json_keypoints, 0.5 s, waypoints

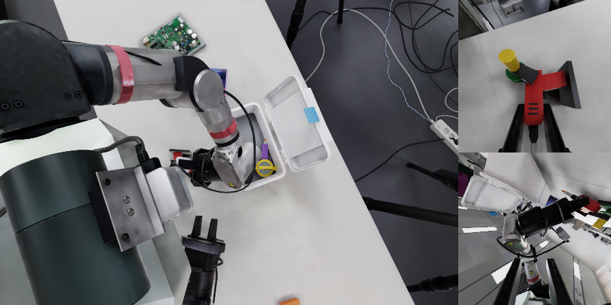R 93 -64 169, 53 85 2, -76 48 -43, 37. L 105 102 25, -57 29 -77, 46 89 0, 26. Camera 182 -23 918, 6 14 -99, 91 -40 0
{"right": {"points": [30.0, -165.8, 167.5, 114.8, -77.4, 181.6, 71.3, -50.1, 157.1]}, "left": {"points": [173.2, 66.9, 116.5, 115.1, 122.7, 24.7, 94.2, 82.0, 24.6]}}

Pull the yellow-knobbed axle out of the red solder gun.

{"right": {"points": [30.0, -165.8, 167.6, 115.1, -77.6, 181.8, 71.0, -49.9, 156.9]}, "left": {"points": [172.4, 67.1, 130.8, 108.5, 111.5, 38.9, 99.3, 93.7, 38.9]}}
